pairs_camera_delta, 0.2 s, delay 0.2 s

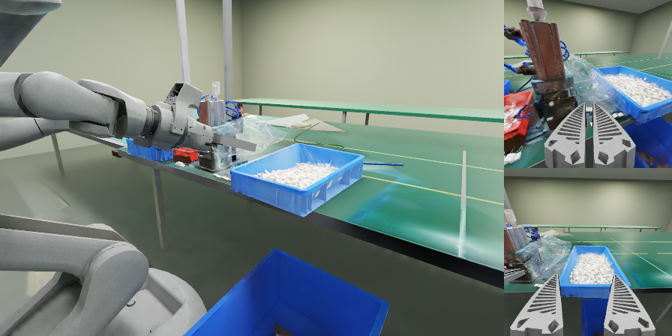R -47 -64 701, 62 11 77, 75 21 -63, 119. L -177 -72 979, 83 20 52, 46 27 -85, 15. Camera 342, 0 -95 -31

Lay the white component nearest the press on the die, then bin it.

L: position x=+38 y=-5 z=-33 rotation rx=-1.2 ry=+5.3 rz=+4.7 grip=-5
